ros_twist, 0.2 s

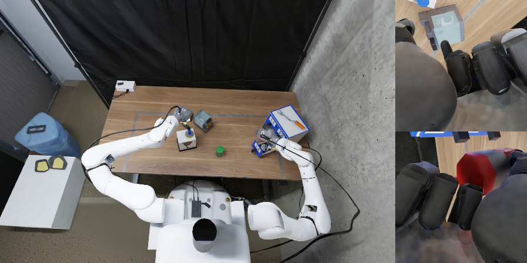R 504 -371 187, 45 -47 -76, -80 -60 -10, 46, tips -62 -138 229, -59 -196 229, -27 -140 130, -8 -146 122, 9 -152 116. L 531 98 251, -1 0 -100, 100 -8 -1, 42, tips -63 146 219, -63 199 219, -28 152 127, -8 157 118, 9 162 111. Camera -86 39 1314, 47 1 -88, 3 -100 1

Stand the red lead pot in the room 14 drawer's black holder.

right_twist: {linear: {x: -0.037, y: -0.060, z: -0.106}, angular: {x: 0.01, y: -0.03, z: -0.05}}
right_gripper: {position: 0.000}
right_thumb: {thumb_x: 0.000, thumb_y: 0.000, thumb_z: 0.000}
right_index: {index_x: 0.000, index_y: 0.000, index_z: 0.000}
right_middle: {middle_x: 0.000, middle_y: 0.000, middle_z: 0.000}
right_ring: {ring_x: 0.000, ring_y: 0.000, ring_z: 0.000}
right_little: {little_x: 0.000, little_y: 0.000, little_z: 0.000}
left_twist: {linear: {x: 0.000, y: 0.000, z: 0.000}, angular: {x: 0.00, y: 0.00, z: 0.00}}
left_gripper: {position: 0.044}
left_thumb: {thumb_x: 0.000, thumb_y: 0.000, thumb_z: 0.000}
left_index: {index_x: 0.000, index_y: 0.000, index_z: 0.000}
left_middle: {middle_x: 0.000, middle_y: 0.000, middle_z: 0.000}
left_ring: {ring_x: 0.000, ring_y: 0.000, ring_z: 0.000}
left_little: {little_x: 0.000, little_y: 0.000, little_z: 0.000}
